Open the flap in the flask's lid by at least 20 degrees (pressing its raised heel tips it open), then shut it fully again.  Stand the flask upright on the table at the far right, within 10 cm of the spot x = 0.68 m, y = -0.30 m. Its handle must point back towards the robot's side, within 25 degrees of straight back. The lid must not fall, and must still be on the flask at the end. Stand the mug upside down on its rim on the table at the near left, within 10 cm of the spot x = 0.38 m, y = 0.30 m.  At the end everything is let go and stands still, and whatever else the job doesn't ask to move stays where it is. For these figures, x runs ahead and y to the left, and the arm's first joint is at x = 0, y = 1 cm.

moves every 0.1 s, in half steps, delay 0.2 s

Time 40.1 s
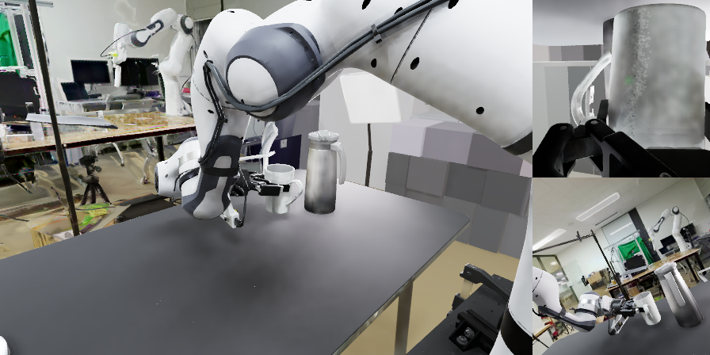C518 R512576475585521548451498587080e511493362

R501478502497494492490
R498478504497494492490
R496476505498494494490
R495476508500496496490
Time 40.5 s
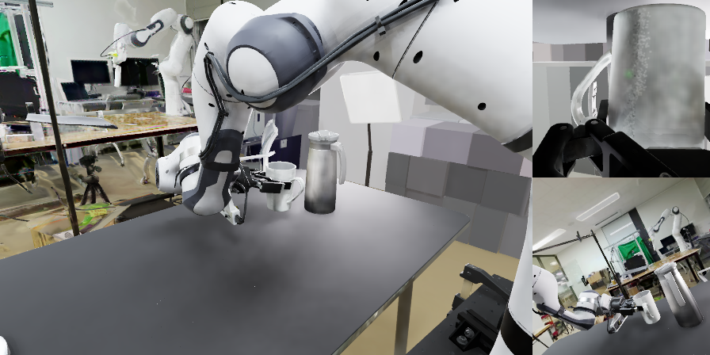C518 R513575474585521548451499587080e511491361

R497480507
R500488504
R502496503
hold
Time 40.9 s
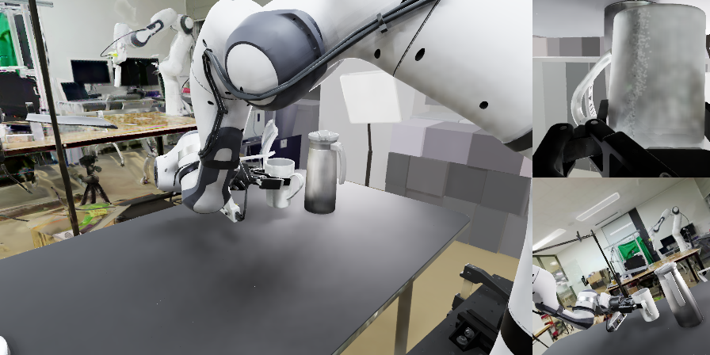C518 R512572475585519549450500587080e511490361

R498506501
R497506502
R497504502
R497504502
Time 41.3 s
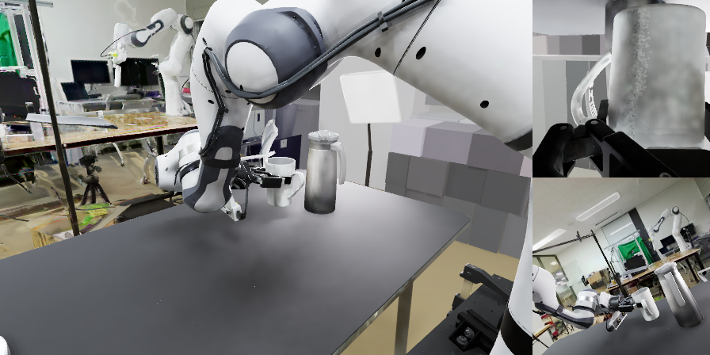C518 R513572475585519549450500586080e511490360

R498504504
R498504504
R499504503
R499504503
hold
R496502490496502505490
R492500479489504509490
R482496452480506520490
R472494426467510530490
R466488405461512539490
R464484395457514544490
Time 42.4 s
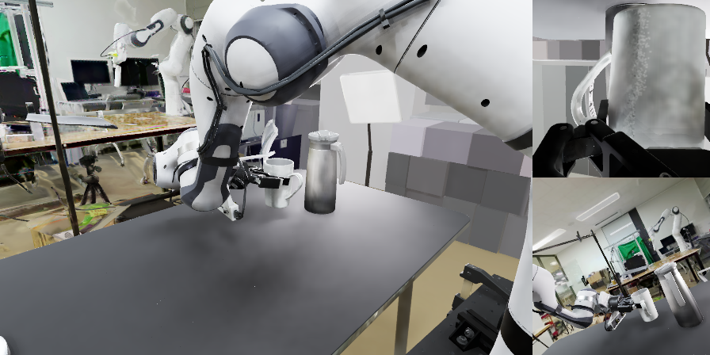C518 R511572473584524548450502587080e511488360

R466484391455512545490
R469488392453512546490
R470492393453510546490
R470494393456510547490
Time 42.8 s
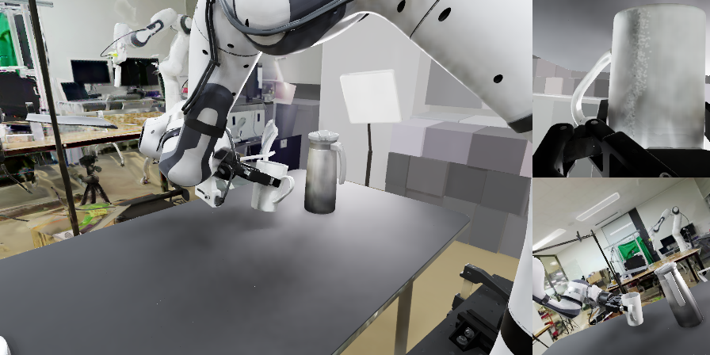C518 R505571461580546537454509588080e515476357

R469496394456510547490
R468494393457508548490
R466492394457508548490
R464490395460508549490
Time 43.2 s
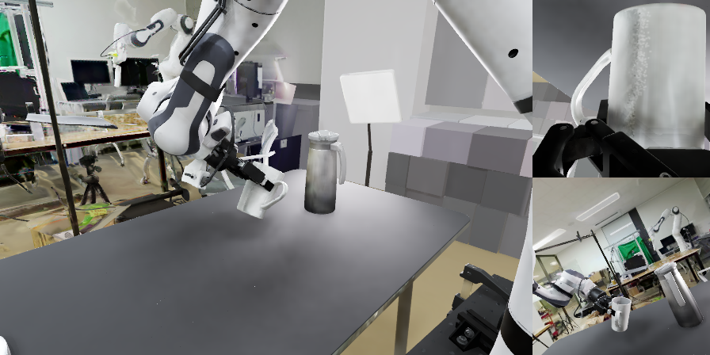C518 R500571447570568522456517588080e522464356

R463490393460506549490
R461490394461506551490
R461490394461506551490
R461488394463506550490
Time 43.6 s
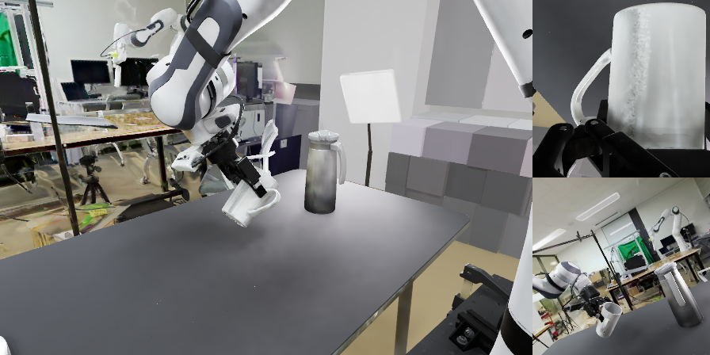C518 R494571433553584505454524585080e530455354

R461488397464506551490
R459488398465506553490
R457488399467506552490
R457486399467508552490
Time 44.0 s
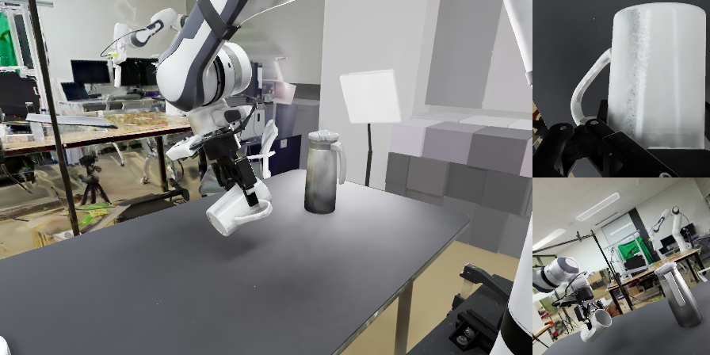C518 R489572419533593487450529581080e538449352

R456486400469508553490
R457486402470508554490
R455486403470508554490
R456486405472508553490
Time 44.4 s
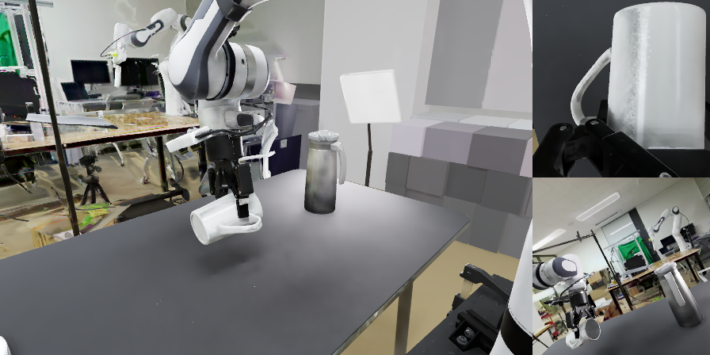C518 R483574405510595470445530578080e544445351

R456486407473510555490
R455486410475510554490
R453486411475510554490
R453486414475510554490
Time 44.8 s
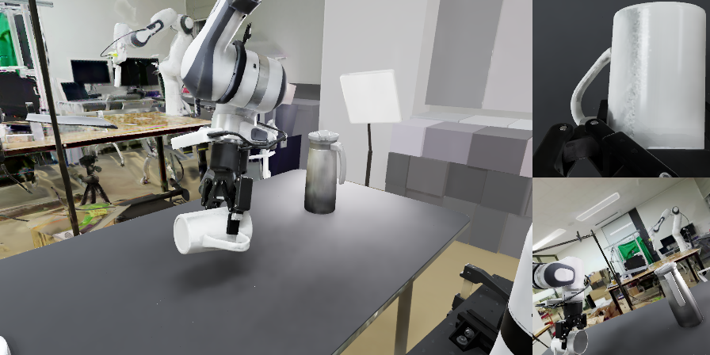C518 R477575391486589456439527574080e548442349

R451486415478512554490
R450486418478514554490
R449488419478514554490
R448490422478514554490
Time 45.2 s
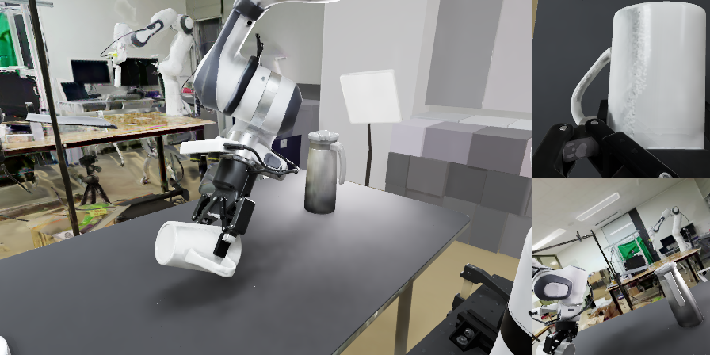C518 R472577377463576446435521573080e549441349

R445492421476514555490
R442492420474514557490
R440492424473514558490
R437492426473516558490
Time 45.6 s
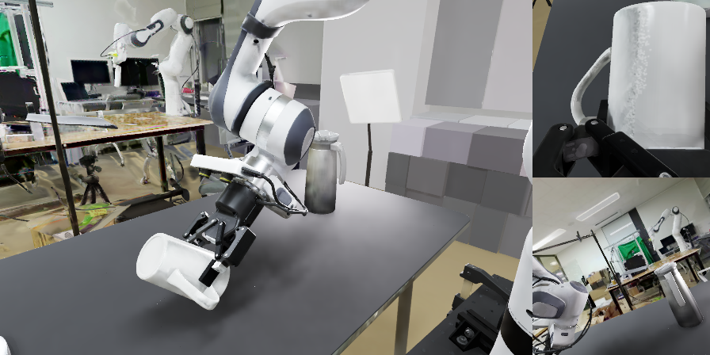C518 R467579363444559441434512574080e548443351

R438492435474516557490
R440494446476516551490
R447488469481514541490
R454494491483514530490
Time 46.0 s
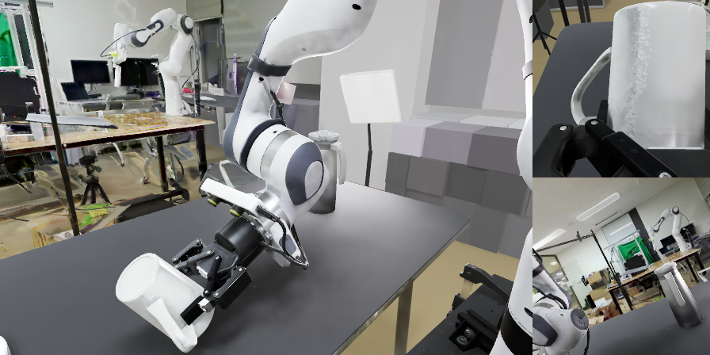C518 R463582349431538439435504576080e545448358

R457496506486512523490
R456488516488512519490
R456488521491510515490
R459488521491510515490
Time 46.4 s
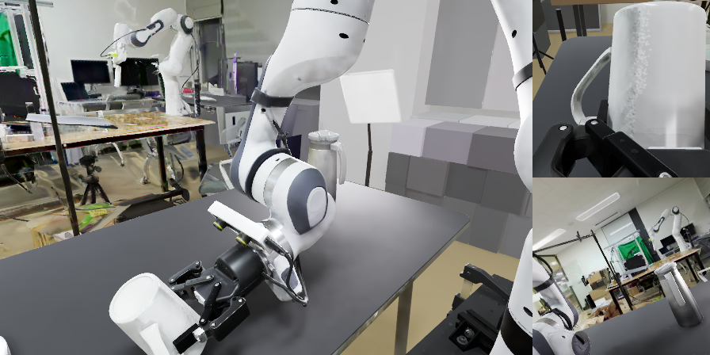C518 R462587343426528439436501577080e542454365

R459482521491510513490
R461484520491510513490
R461486520491510513490
R463492521491510513490
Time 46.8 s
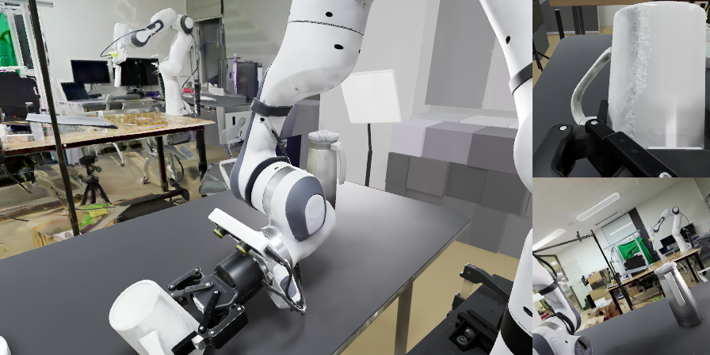C518 R461589343426527439436500577080e541457367

R465498520492510510490
R466500521492510510490
R468502520494510509490
R468502520493510507490
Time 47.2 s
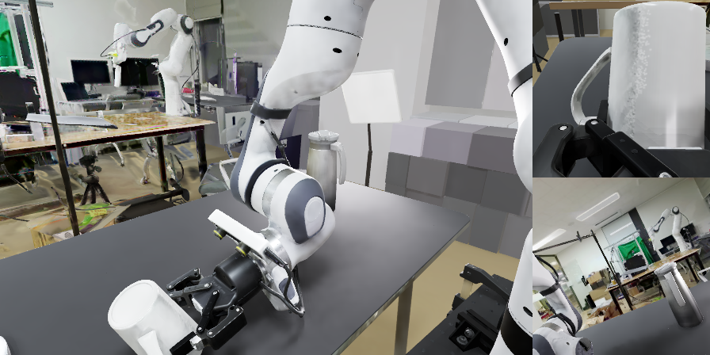C518 R460589343425525439436500577080e540458368

R468502520494510506490
R468502520494508506490
R470502519494508506490
R471502521494508506490
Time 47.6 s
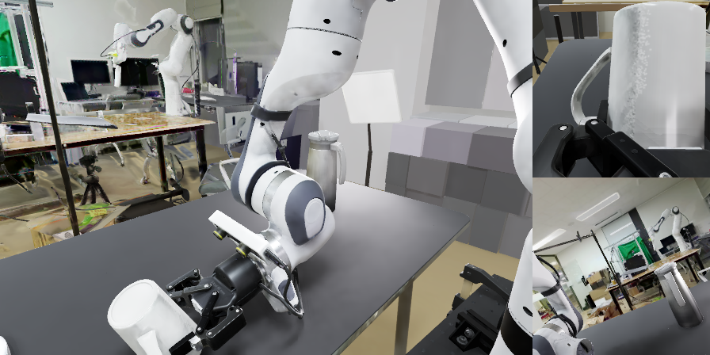C518 R460589343425524439437500577080e540459369

R474502519496508505490
R481502515498506504490
R489502509
R498502504
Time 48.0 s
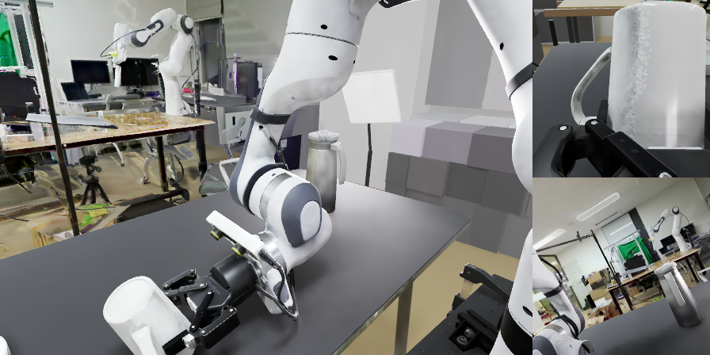C518 R457589345423521440439500579080e540461370

hold
hold
hold
hold
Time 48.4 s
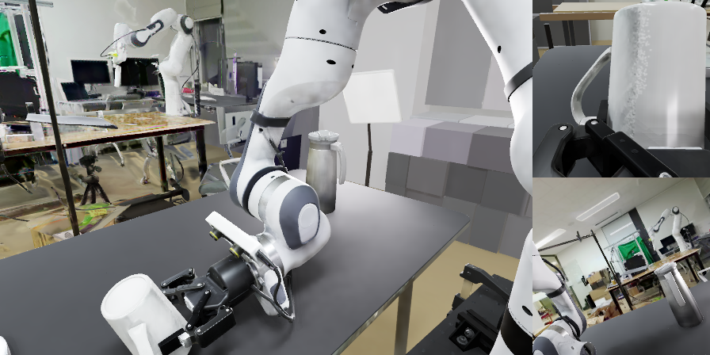C518 R456589346422520441440500580080e540462371

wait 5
R503502498501500497514
hold
hold
R502498496
R497488492497500502495
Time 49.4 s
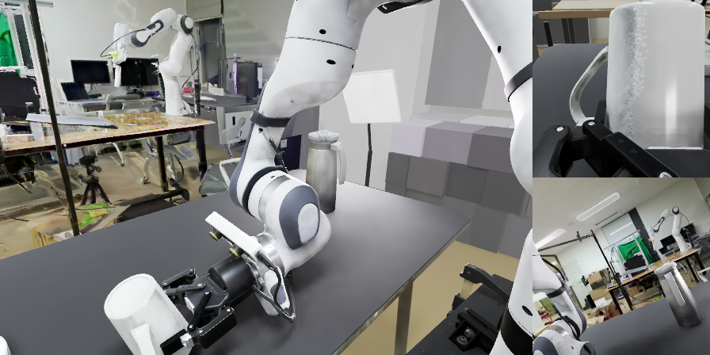C518 R456590347422522441440500580086e540462371

R497486492497498502495
R497486492498498504495
R497486495
R497486495
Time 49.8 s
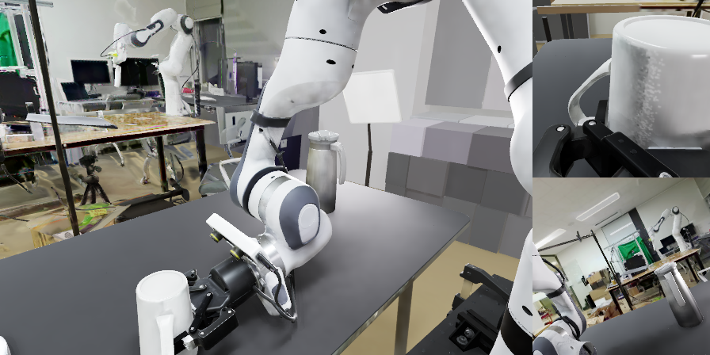C518 R457591347422523442440500580083e540462371

R498488497
R501492497
R501494497
hold
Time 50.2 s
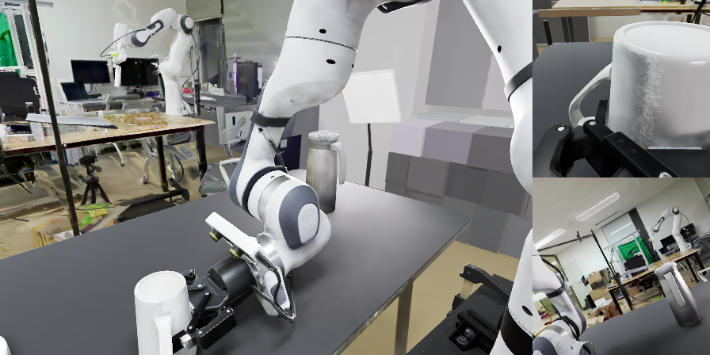C518 R456590346422521441440500580082e540462371

hold
R507500503
R509500506
R516500514
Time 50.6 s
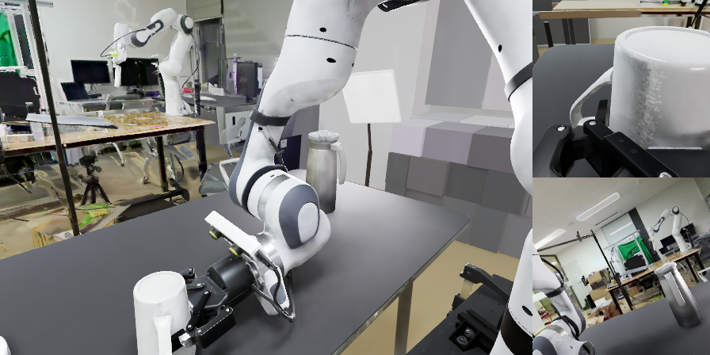C518 R456589346422521441440499580082e540461371

R523500518
R533494526499500498506
R540488534499500498506
R551472543497502499505
R560458550
R568446554
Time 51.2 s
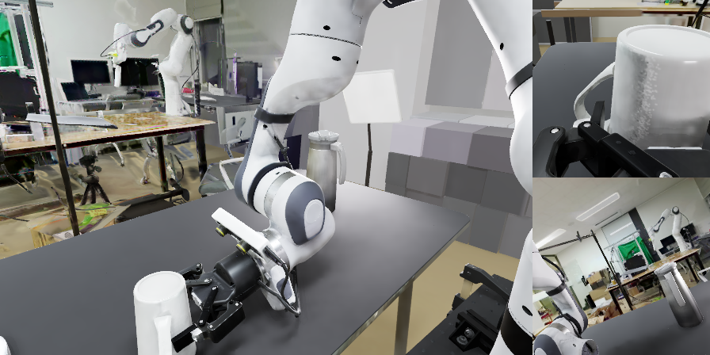C518 R459588348422521441439498579088e542460371

R570440555
R559448545
R549458536
R532476520
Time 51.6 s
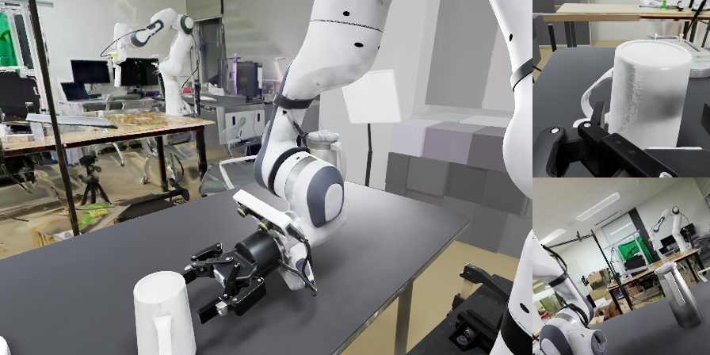C518 R468582355422520441439498580088e547455369

R519488512497500495500
R513498506497500495500
R510502505495500496500
R509502506495500496500
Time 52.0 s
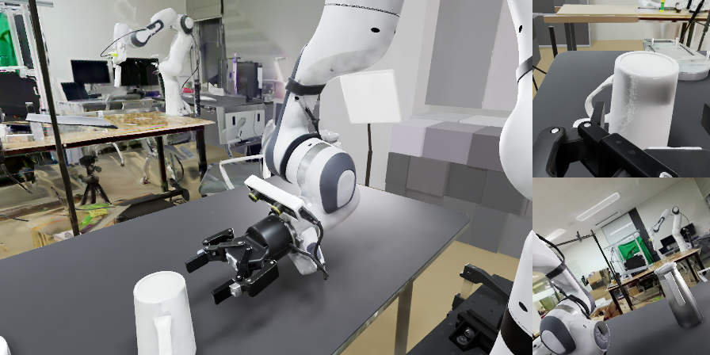C518 R471577358422520441440497580088e551451367

R507502507
R506502510
R504502510
R503502508
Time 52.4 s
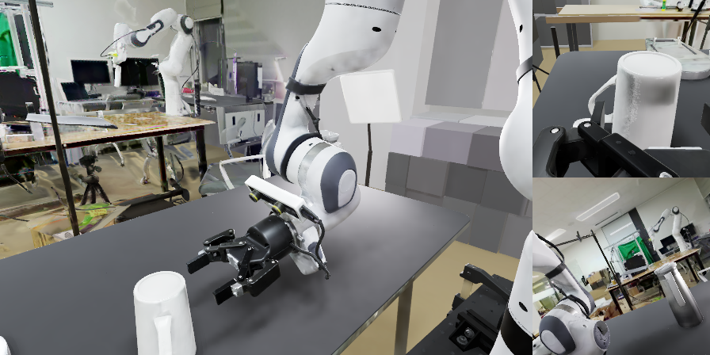C518 R472577358422521441439499580088e551451367

R499500506
R497500502
R496500500
R496500500
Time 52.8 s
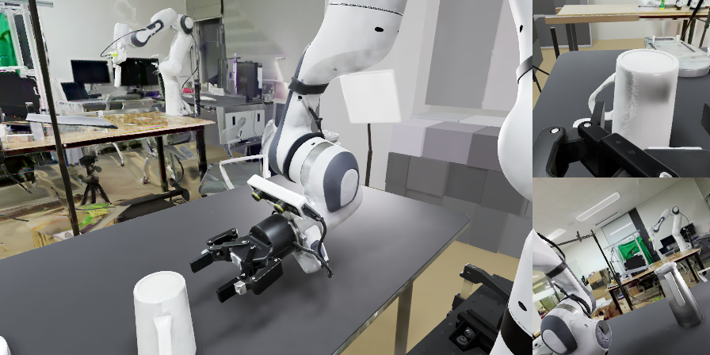C518 R473577359422521441440500580088e552451367

R496502500
hold
hold
R499502498
R499502498
R499504498
R499504498
R499504498
R499502498
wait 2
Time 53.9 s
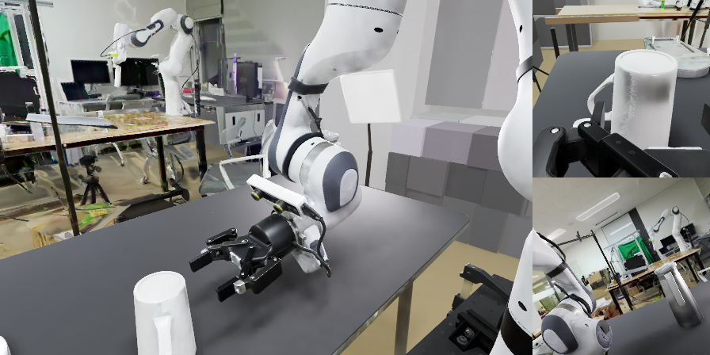C518 R473577359422520441440500580088e552451367

hold
hold
hold
hold
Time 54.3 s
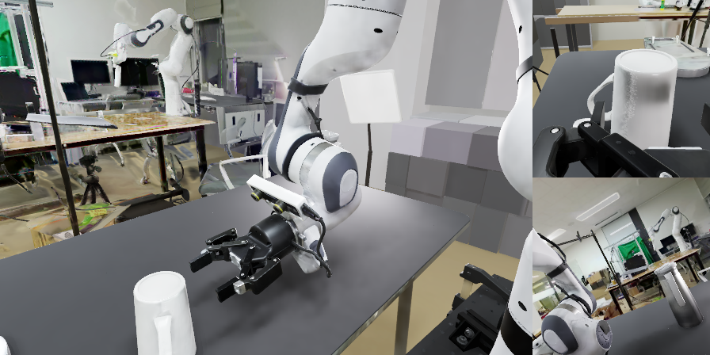C518 R473577359422520441440500580088e552451367

hold
hold
hold
hold
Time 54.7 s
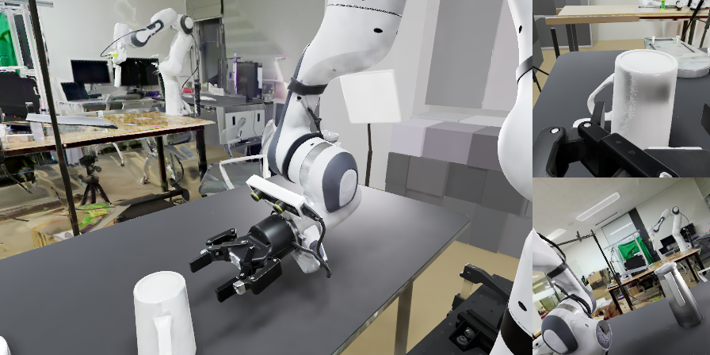C518 R473577359422520441440500580088e552451367

done
